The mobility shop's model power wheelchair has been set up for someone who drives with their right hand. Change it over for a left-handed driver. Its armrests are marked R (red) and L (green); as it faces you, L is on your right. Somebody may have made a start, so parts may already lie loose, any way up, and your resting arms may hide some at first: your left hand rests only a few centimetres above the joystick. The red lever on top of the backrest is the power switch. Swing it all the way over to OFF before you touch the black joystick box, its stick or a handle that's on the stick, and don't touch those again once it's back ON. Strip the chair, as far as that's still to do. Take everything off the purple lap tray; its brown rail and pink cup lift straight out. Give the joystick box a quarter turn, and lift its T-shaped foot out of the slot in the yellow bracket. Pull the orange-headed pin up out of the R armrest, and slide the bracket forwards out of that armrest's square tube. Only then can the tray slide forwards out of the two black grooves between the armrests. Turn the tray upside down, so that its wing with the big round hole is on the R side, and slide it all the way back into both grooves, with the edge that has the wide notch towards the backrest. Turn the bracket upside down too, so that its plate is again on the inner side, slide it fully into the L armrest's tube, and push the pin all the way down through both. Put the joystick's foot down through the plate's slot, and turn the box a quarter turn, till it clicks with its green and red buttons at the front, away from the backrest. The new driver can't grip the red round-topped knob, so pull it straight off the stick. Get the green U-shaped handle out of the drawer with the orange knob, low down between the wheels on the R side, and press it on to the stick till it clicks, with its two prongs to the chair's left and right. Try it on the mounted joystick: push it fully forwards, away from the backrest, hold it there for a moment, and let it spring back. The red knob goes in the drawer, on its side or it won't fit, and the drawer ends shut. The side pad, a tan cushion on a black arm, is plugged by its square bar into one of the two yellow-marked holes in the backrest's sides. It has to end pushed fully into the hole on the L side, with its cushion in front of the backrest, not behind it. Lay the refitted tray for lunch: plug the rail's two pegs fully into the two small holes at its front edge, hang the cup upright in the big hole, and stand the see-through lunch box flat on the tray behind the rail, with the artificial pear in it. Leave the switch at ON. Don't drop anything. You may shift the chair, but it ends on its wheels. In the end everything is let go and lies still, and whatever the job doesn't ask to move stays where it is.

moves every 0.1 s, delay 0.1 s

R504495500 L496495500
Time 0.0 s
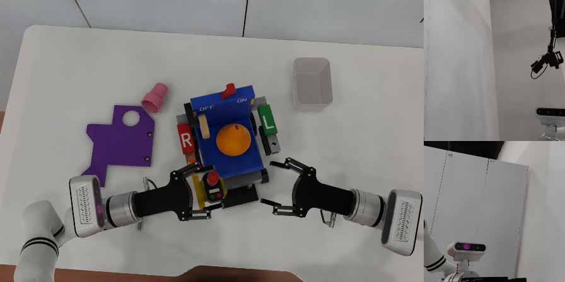C573 R523674285403489524525484595061e579654229 L501673283595475519521507403061e434654235

R508490500 L491490500
R521481500499500498500 L479482500500500503500
R531475500498500495500 L468475500499500505500
R541483502495501484500 L457486499499501517500
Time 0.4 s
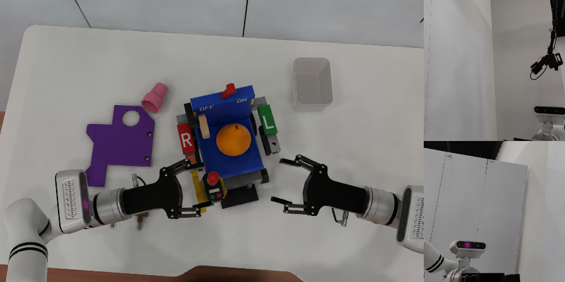C573 R528668286403491524525486596061e582654227 L495667283596478518520505402061e431655229

R545493503491502474500e538487486 L451500498496503528500
R547500505490503469500e544480490 L449508498495503533500e449482490
R547503506489503469500 L450512497495503534500e449475497
R546504507489504468500 L449512497495504534500
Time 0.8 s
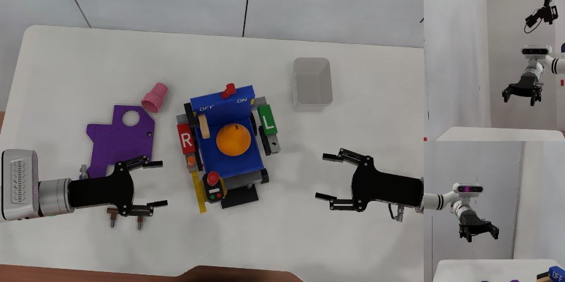C573 R546665286407529524523493597061e595648223 L477667283598515514514505401061e417651224

R545503507490504468500 L449512498495504534500
R543502505490503470500 L452510498495504532500
R542501505491504471500 L453509498495504531500
R531500504494503478500e521467510 L466506499496503523500
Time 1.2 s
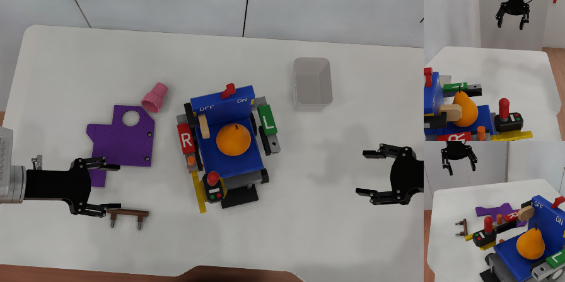C573 R564666288430569520528500596061e607636228 L457671282581559507507501400061e402639228

R520499503497501486500e516474505 L478504500498502515500
R511499503499501494500 L489503499499501507500
R503499502 L496500499e494493499
Le496495498
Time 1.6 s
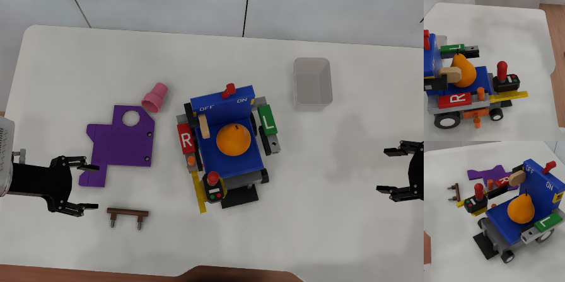C573 R571666289443581518530500595061e613627230 L449673283569573503505500400061e398633232

hold
hold
hold
R494501505500500500460
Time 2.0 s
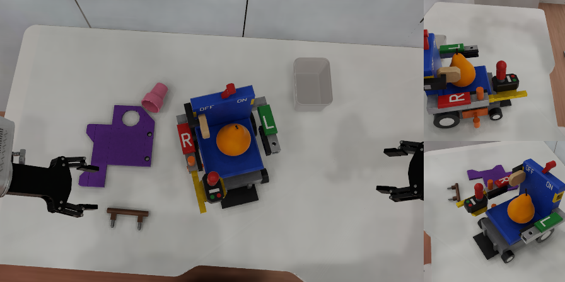C573 R571666289443581518530500595061e612627231 L449673282568573503505500400061e397632231

R488502510500500500460
R474504520501499502460
R463506528501500503469
R455507533501500504482
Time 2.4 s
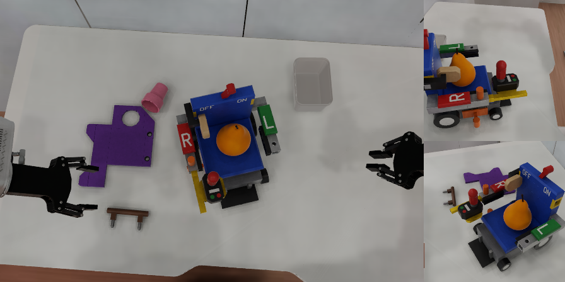C573 R564668295443580518530500595011e609628235 L449673282568573503505500400061e397632231

R453507535502499504500
R452507535502499504500
R452506535501499505500
R452506535501499505500
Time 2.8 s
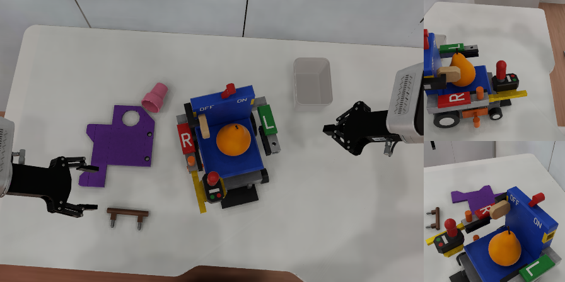C573 R546671310439577520530500595000e600630247 L449673282568573503505500400061e397632231

R451506535502499504500
R454506531501499503500
R458506528501499503500
R463504525501500503500
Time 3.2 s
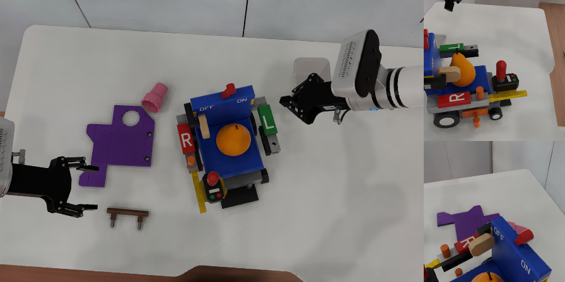C573 R528674325435573521530500595000e588629257 L449673282568573503505500400061e397632231

R466504521501500503500
R467502511
R466501502
R472501497
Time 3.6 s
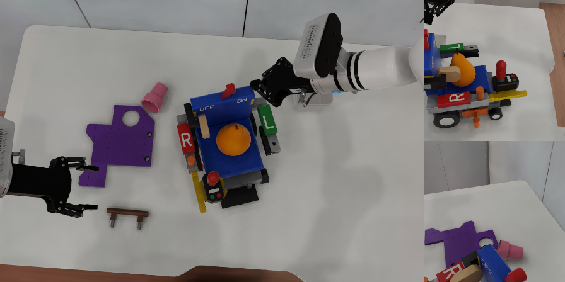C573 R515676332433571522531500595000e578626263 L449673282568573503505500400061e397632231

R478501495
R482500495
R482500494
R482501494
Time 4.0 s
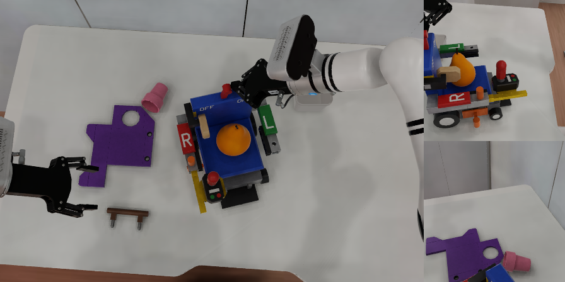C573 R507676331433571522531500595000e575628263 L449673282568573503505500400061e397632231

R482501494
R489500496
R495500497
R498500498
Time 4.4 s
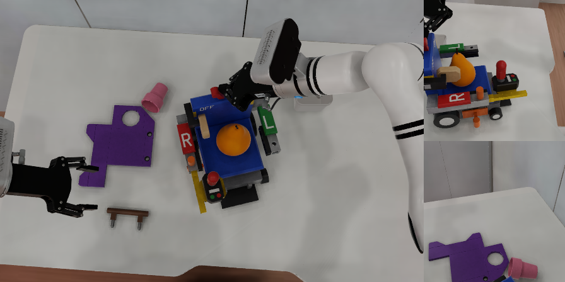C573 R502676330433571522531500595000e573629263 L449673282568573503505500400061e397632231

R498500498
R498500498
R498500498
R498501498
R498501498
R505500500
R512500502
R513497502
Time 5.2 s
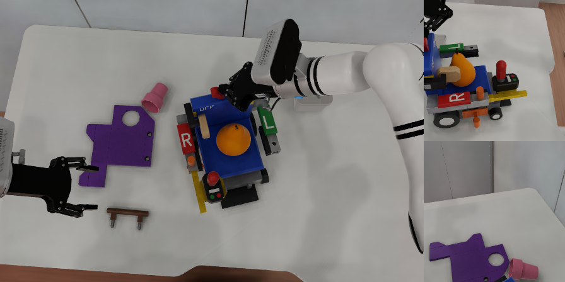C573 R503676330432571521530500595000e573629263 L449673282568573503505500400061e397632231

R511494502
R514486499
R520480497500501499500
R522496483497506492540
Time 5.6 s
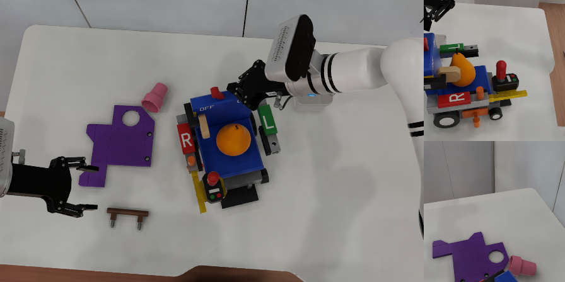C573 R507672329432571521530500595000e576628262 L449673282568573503505500400061e397632231

R522515469495511486540
R520527464495511485540
R518527467495510487528
R512519477497507491515
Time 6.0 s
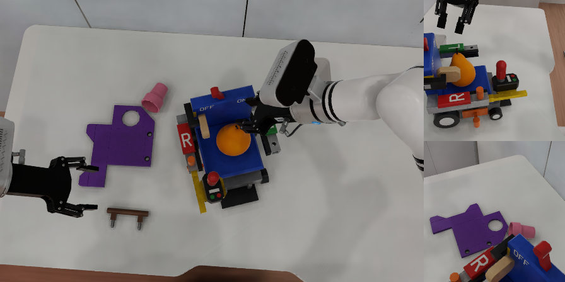C573 R514677316449582524544501590045e581633258 L449673282568573503505500400061e397632231

R508512487499505494507
R505506495499503497500
R503502499
R502500501
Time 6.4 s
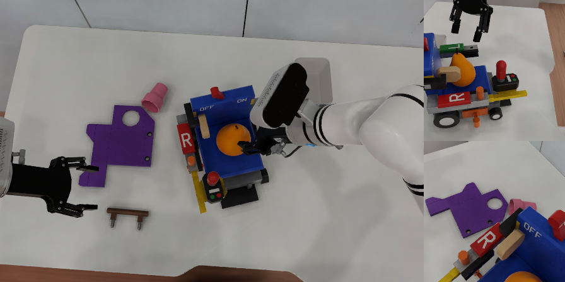C573 R516681311456586524549500587056e581636255 L449673282568573503505500400061e397632231

R502500501
R502500501
R502500501
R502500501
R502500501
R501500501
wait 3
R499504502
R496508503
R490518505
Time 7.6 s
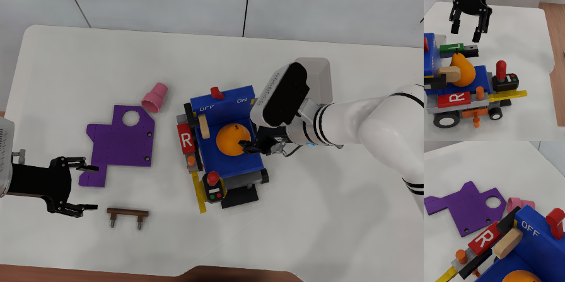C573 R517682312457587524549500587056e580636255 L449673282568573503505500400061e397632231

R486525506
R485526506
R486524506
R489518505
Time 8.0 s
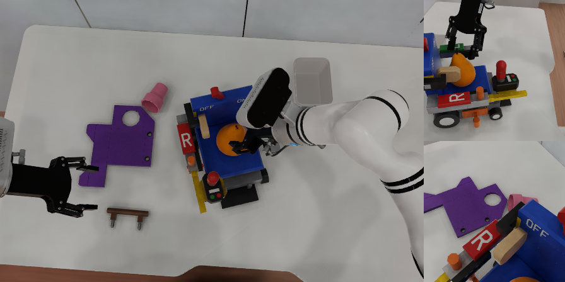C573 R512692314457587524549500587056e577639254 L449673282568573503505500400061e397632231

R490513503
R494506502
R497502500
R499500501501499500494
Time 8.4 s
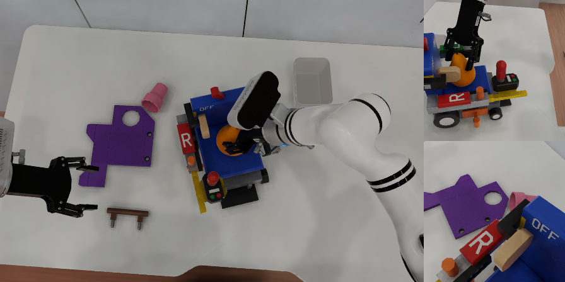C573 R510696315457587524549500587056e574640254 L449673282568573503505500400061e397632231

R499500500501499500494
R499500500500500500487
R499500500500500500487
R499500500500500500487
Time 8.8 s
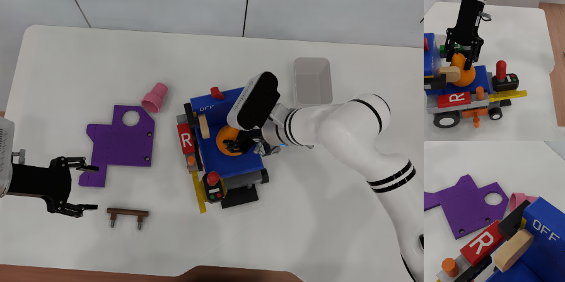C573 R509696316456587525549500587046e574640254 L449673282568573503505500400061e397632231

R500500500500500500487
R500500500500500500487
R500501500500500500487
R500501500500500500487
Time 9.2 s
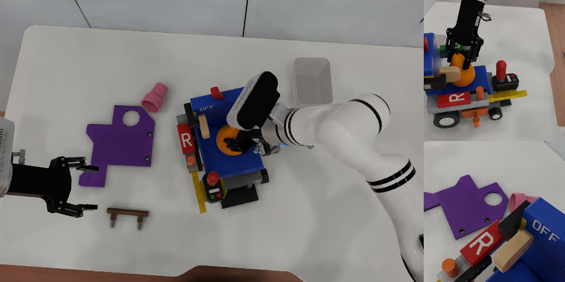C573 R509696316456587525549500587040e574640254 L449673282568573503505500400061e397632231

R500500500500500500487
R500501500500500500494
R500501500500500500494
R500501500500500500494
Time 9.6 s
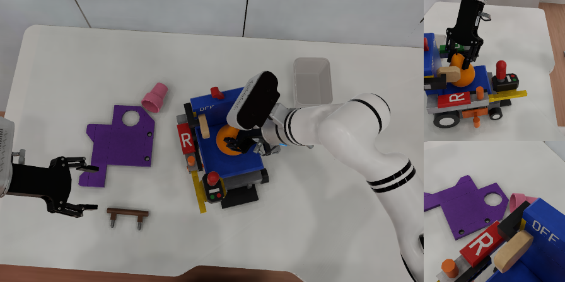C573 R509696316456587525549500587039e574640254 L449673282568573503505500400061e397632231

R500501500500500500504
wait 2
R500497499
R500492499
R505479499499503499500
R509467500499506499500
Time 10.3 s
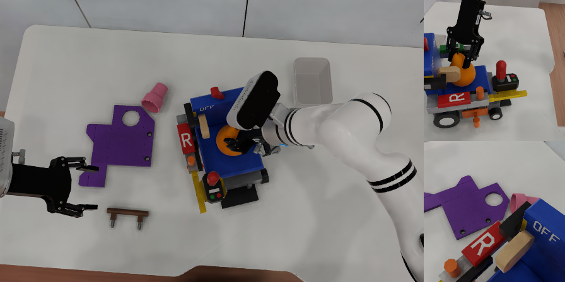C573 R510694315457587524550500587039e575639255 L449673282568573503505500400061e397632231

R521461500499513498500
R533460499499519497500
R542470511499524497500
R546479522499527497500
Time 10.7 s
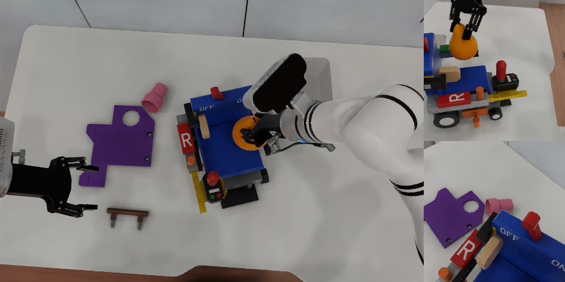C573 R519679315465588531569502573038e578635257 L449673282568573503505500400061e397632231

R545489530500527497500
R542495534501525498500
R540503537502524499500
R537507539503523500500
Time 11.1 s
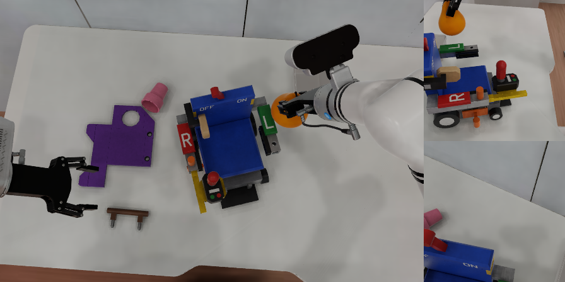C573 R538677327482590541591500540038e579632259 L449673282568573503505500400061e397632231

R530518538503519500500
R524525538503515500500
R516528534502512501500
R513526532503510501500
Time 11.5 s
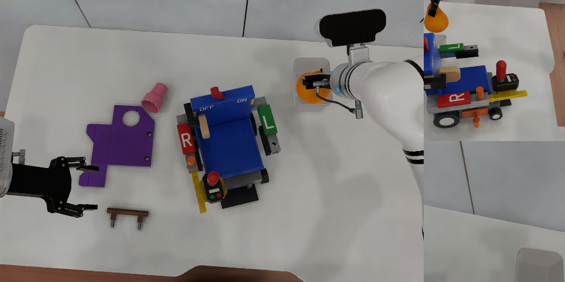C573 R552686342494588546599499514038e578632260 L449673282568573503505500400061e397632231

R510523529503508501500
R510521526502507501500
R505520519502505501500
R501520512502503501500
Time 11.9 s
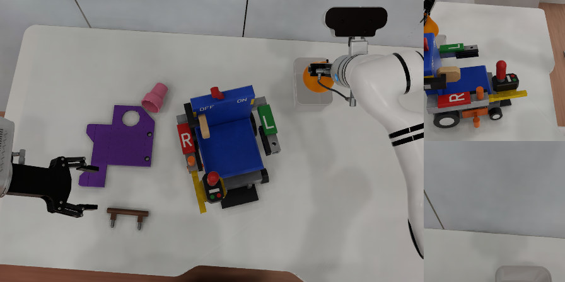C573 R558697352500587549600499502038e573631262 L449673282568573503505500400061e397632231

R498522506
R497522503
R496512502
R497502501
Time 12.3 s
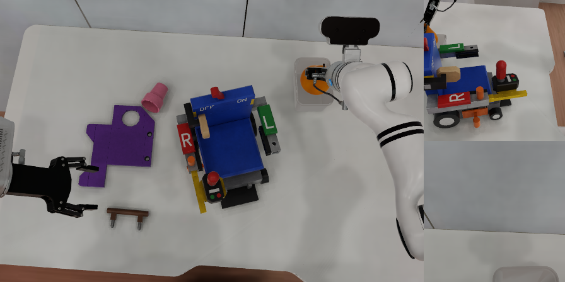C573 R559706354500587550600500500038e570631262 L449673282568573503505500400061e397632231

R498497503
R498498502
R499498502
R499498501
R498498501
R499498501
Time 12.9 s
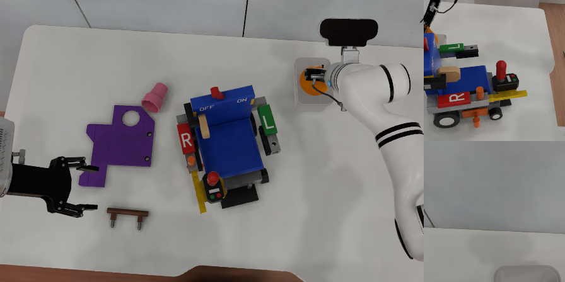C573 R558707355500587550600500500038e570631262 L449673282568573503505500400061e397632231

R499498501
R499498501
R499498501500500500504
R499498501
R499498501
hold
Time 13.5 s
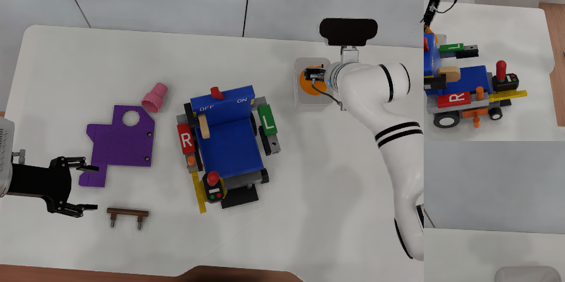C573 R558706355500587550600500500037e569631262 L449673282568573503505500400061e397632231

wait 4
R500502500
R501505499501500501500
R501506499
R500507499
R499507500
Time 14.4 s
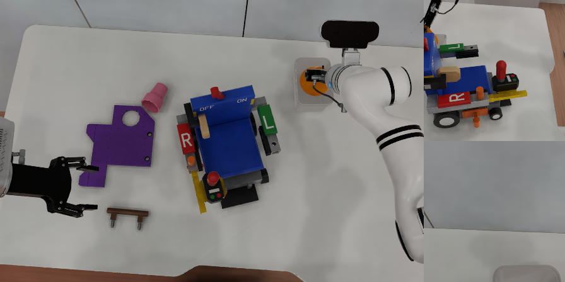C573 R559708354500586551600500500037e570632261 L449673282568573503505500400061e397632231

R498507500
R498506500
R498506500
R499506500
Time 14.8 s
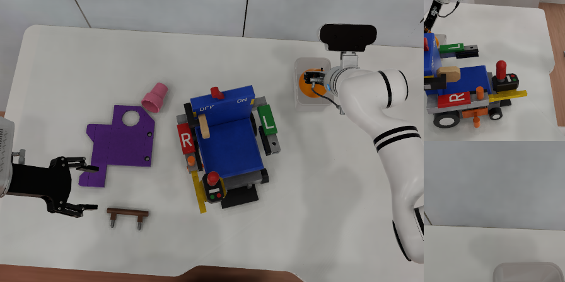C573 R559710354500586551600500500037e569632261 L449673282568573503505500400061e397632231

R499506500
R499506500
R498506500
R498506500
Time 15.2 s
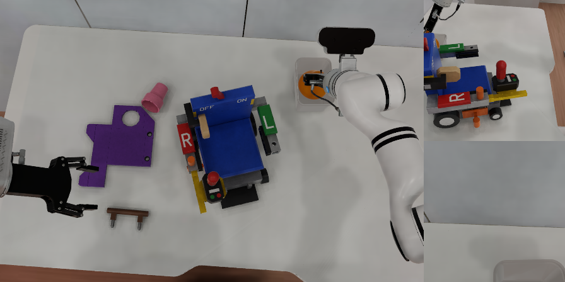C573 R559713354500586551600500500037e568632262 L449673282568573503505500400061e397632231

R498506501
R498506501
R498503500
R498501500
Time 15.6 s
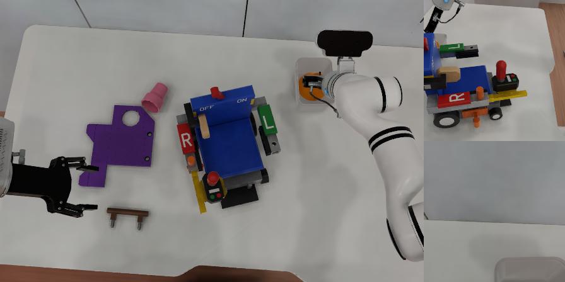C573 R559715355500586551600500500037e567632262 L449673282568573503505500400061e397632231

hold
hold
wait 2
R499501500500500500514 L506503495503503503487
R499501500500500500512 L511506490506507506487
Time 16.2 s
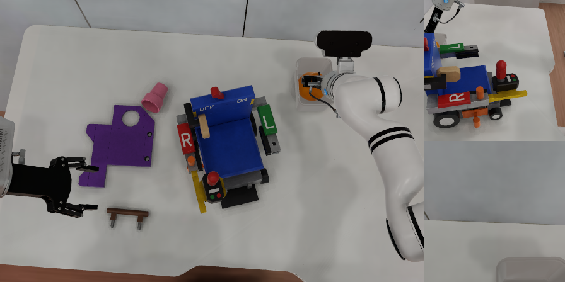C573 R559715355500586551600500500039e567632262 L449673282568573503504501400059e397632231

R499500500500500500508 L526512479511515512491
L537516472516521517500
R500495498 L548513477519529521500
R500491495 L553509487519534525500
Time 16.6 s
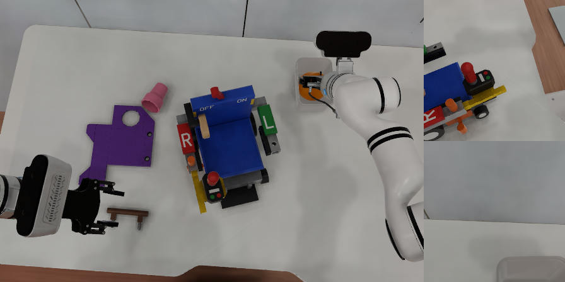C573 R558715355499586551600501500048e567632261 L460678273552585503478517404048e401635232

R504483488 L558504498517538526500
R507476482 L558502505515541527500
R525475486 L556506516511540525500e583459576
R542479489 L554512522507537524500e588458551
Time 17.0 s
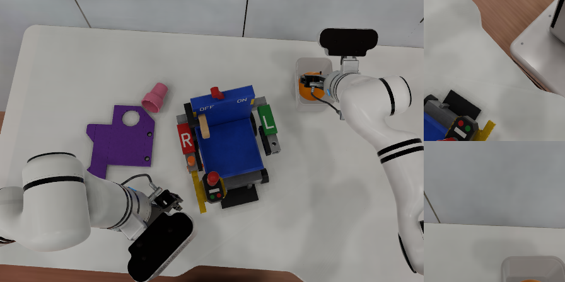C573 R558706350498586551600501501048e574636257 L482681272519598504425517436048e423628260

R554480495 L545519530503530521500
R555481498 L540525530500525517500
R554483499 L522529520500514510500
R550484499 L509530507500505504500
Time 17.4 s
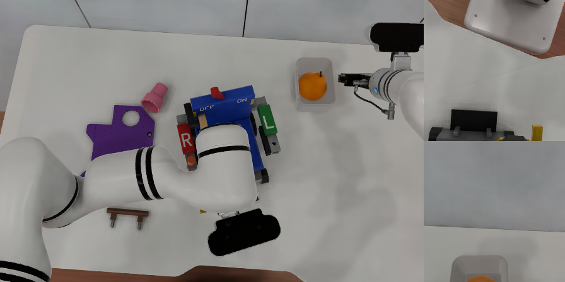C573 R578698348499586551600501501048e585634254 L499690283493600506404495472048e452617271

R537492498 L500525502
R524498499 L500519500
R510500500 L500510500
R505499500 L500503499
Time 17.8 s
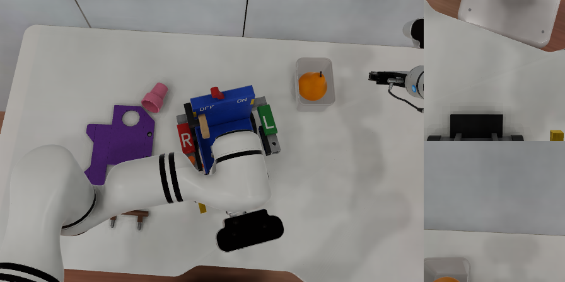C573 R590695347499586551600500500048e591631253 L500699285491599506403493475048e456619269

L500501500500500500460
L500501500500500500460
L500501499500500500465
L500500499500500500467
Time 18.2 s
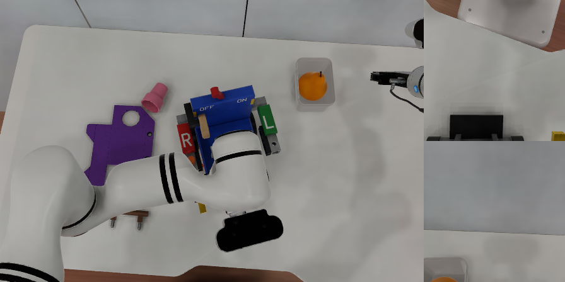C573 R591695347500586551600501500048e591631253 L500699285491599506403493475034e456620269

L500500500500500500467
L500500500500500500467
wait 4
L499500499500505500490
L499500499499511500490
L497500500498522499490
